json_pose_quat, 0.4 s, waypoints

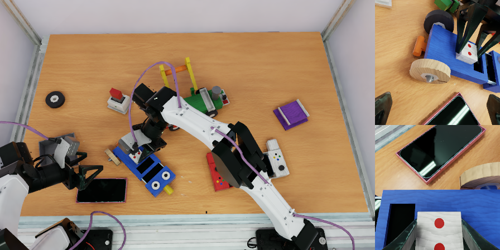R 249 147 56, -51 52 -69, 71 71 0, 36. L 216 272 99, 46 -68 -57, -55 -72 42, 88. Camera 0 -3 863, 40 -1 -92, -1 -100 1
{"right": {"position": [0.249, 0.147, 0.056], "rotation": [0.366, -0.351, -0.848, -0.153], "gripper": 0.036}, "left": {"position": [0.216, 0.272, 0.099], "rotation": [0.319, 0.864, -0.197, 0.338], "gripper": 0.088}}

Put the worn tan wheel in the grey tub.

{"right": {"position": [0.249, 0.147, 0.069], "rotation": [0.448, -0.319, -0.809, -0.207], "gripper": 0.021}, "left": {"position": [0.223, 0.263, 0.088], "rotation": [0.310, 0.865, -0.192, 0.344]}}
